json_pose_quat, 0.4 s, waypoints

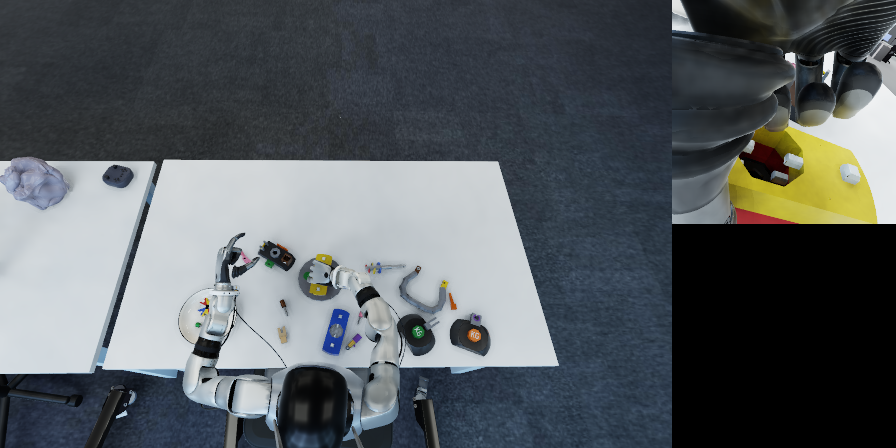R 368 27 44, -4 -4 -100, 8 100 -4, 59, tips -36 60 134, -34 133 130, -32 75 77, -47 78 73, -57 81 60. L 351 221 278, 59 -80 2, 68 52 52, 64, tips 8 60 136, 6 139 130, 14 81 76, 29 84 75, 42 84 66. Camera -6 -28 1121, 48 2 -88, 8 -100 2
{"right": {"position": [0.368, 0.027, 0.044], "rotation": [0.017, -0.041, -0.999, 0.021], "gripper": 0.059, "thumb": [-0.036, 0.060, 0.134], "index": [-0.034, 0.133, 0.130], "middle": [-0.032, 0.075, 0.077], "ring": [-0.047, 0.078, 0.073], "little": [-0.057, 0.081, 0.060]}, "left": {"position": [0.351, 0.221, 0.278], "rotation": [0.701, 0.471, 0.517, -0.139], "gripper": 0.064, "thumb": [0.008, 0.060, 0.136], "index": [0.006, 0.139, 0.130], "middle": [0.014, 0.081, 0.076], "ring": [0.029, 0.084, 0.075], "little": [0.042, 0.084, 0.066]}}

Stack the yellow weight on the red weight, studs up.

{"right": {"position": [0.370, 0.029, 0.049], "rotation": [0.013, -0.041, -0.999, 0.013], "gripper": 0.053, "index": [-0.035, 0.131, 0.131]}, "left": {"rotation": [0.702, 0.470, 0.517, -0.140], "gripper": 0.068}}
